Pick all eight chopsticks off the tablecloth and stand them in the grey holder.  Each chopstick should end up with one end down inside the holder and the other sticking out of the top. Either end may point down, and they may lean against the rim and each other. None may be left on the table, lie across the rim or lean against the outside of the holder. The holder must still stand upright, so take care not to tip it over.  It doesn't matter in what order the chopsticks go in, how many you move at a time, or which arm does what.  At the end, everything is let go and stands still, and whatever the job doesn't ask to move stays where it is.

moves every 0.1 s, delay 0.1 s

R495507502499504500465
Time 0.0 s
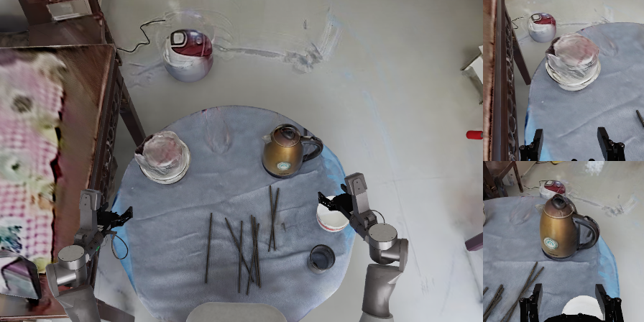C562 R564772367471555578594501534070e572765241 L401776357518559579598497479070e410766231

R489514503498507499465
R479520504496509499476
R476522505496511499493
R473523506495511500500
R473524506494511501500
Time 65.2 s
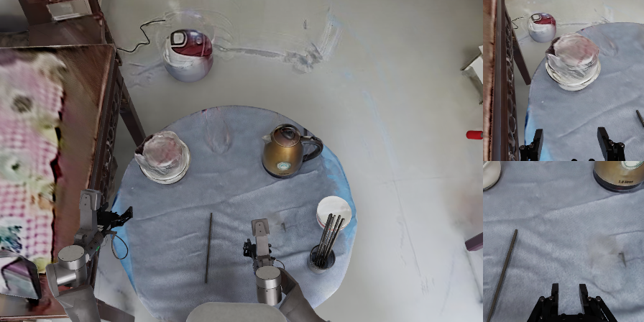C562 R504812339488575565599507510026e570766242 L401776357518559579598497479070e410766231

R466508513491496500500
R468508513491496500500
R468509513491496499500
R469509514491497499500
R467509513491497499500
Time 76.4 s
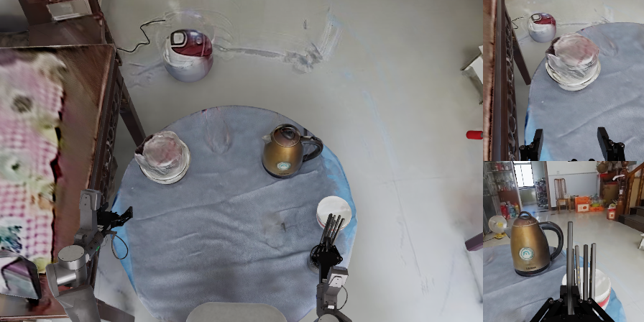C562 R562792335513508599599508486006e602742227 L401776357518559579598497479070e410766231

R499508500
R500505501
R500502501501499501515
R499500501501499501515
R500501500500500500513
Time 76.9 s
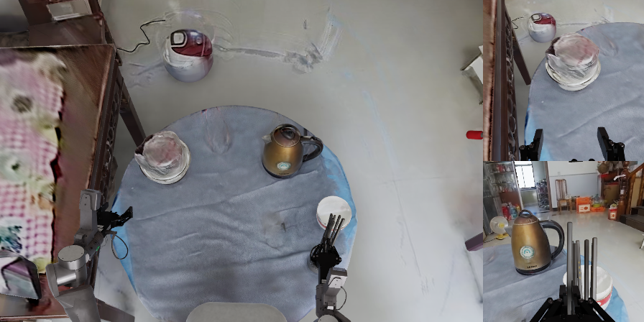C562 R562794335512507599599508487012e601744227 L401776357518559579598497479070e410766231

hold
hold
hold
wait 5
R499499490
R498498480
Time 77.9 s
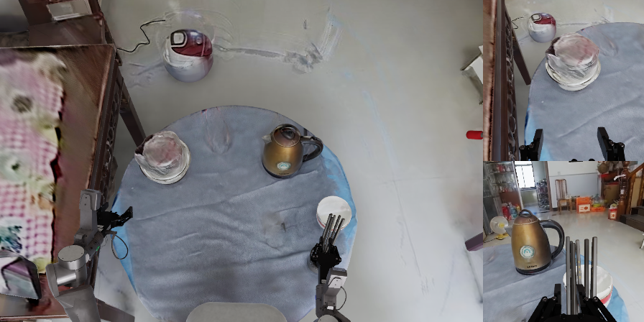C562 R562794335513507599599508487020e602743227 L401776357518559579598497479070e410766231

R498496470
R499493466
R508483464
R516474464
R520468466e521453486
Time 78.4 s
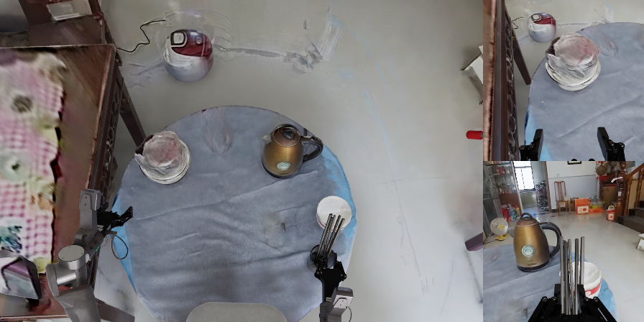C562 R564788321513506599599509486020e606735222 L401776357518559579598497479070e410766231

R520467468e519450487
R513482480
R503496491
R500500498
hold
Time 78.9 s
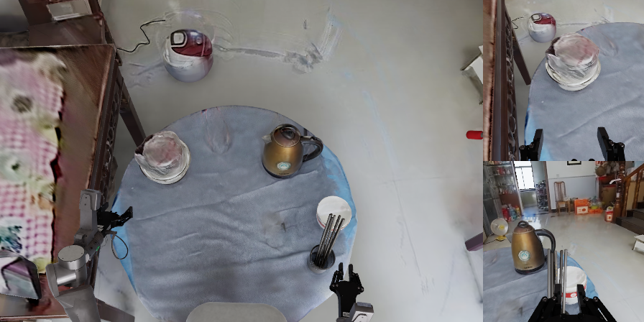C562 R570778311513507599599508487020e612720218 L401776357518559579598497479070e410766231

hold
hold
hold
hold
hold
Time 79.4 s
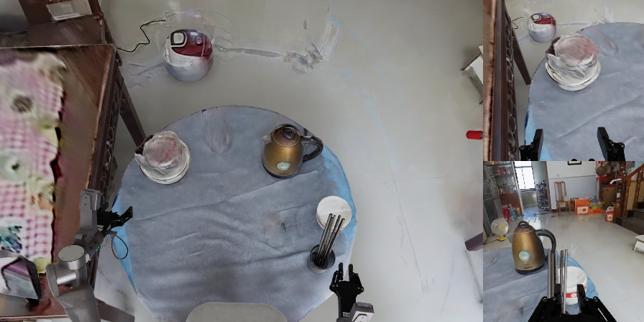C562 R570778311512507599599508487020e612720219 L401776357518559579598497479070e410766231

hold
hold
hold
hold
hold
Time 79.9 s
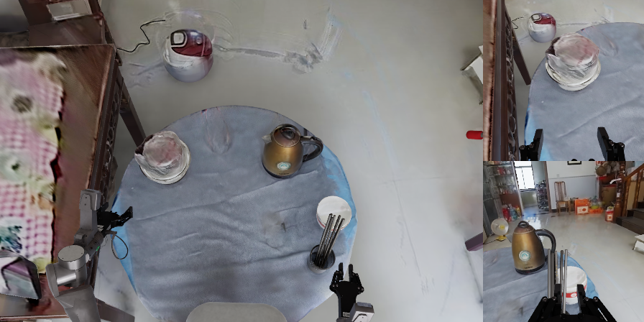C562 R570778311512507599599508487020e612720219 L401776357518559579598497479070e410766231

hold
hold
hold
hold
hold
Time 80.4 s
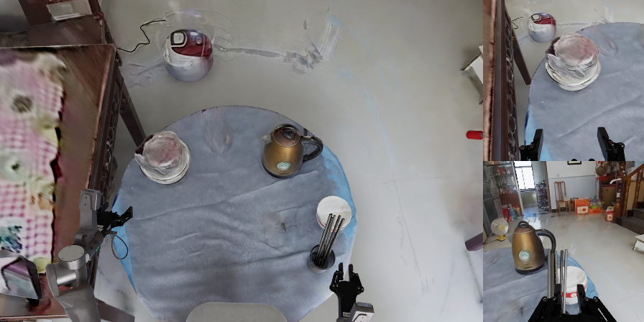C562 R570778311512507599599508487020e612720219 L401776357518559579598497479070e410766231

done
